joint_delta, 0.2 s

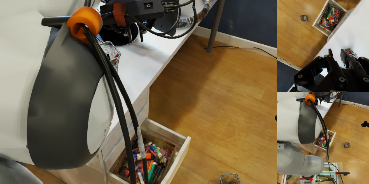R joints -2 -5 -4 -121 -8 122 -10, 544 -80 334, 8 -12 -99, -15 98 -14, 26. Camera -94 -152 900, 62 6 -78, 10 -99 0

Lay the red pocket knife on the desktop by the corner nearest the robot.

R510540508508532553519499
